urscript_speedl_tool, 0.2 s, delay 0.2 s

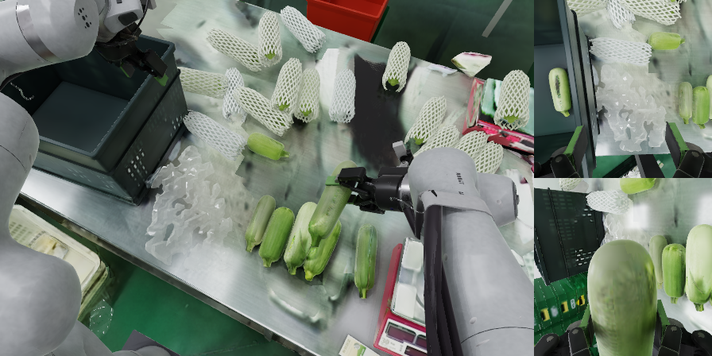R 164 718 357, -70 61 36, 55 79 -27, 66. L -274 583 581, 20 96 21, 91 -10 -40, 88. Camera 1032, 0 88 48, 100 0 0

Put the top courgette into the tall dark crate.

speedl(in_tool([-0.001, -0.093, 0.089, 0.33, 0.03, 0.03]), a=5) # right
rq_move(180) # right
speedl(in_tool([-0.071, 0.226, 0.143, -0.90, -0.25, -0.06]), a=5) # left
rq_move(0) # left
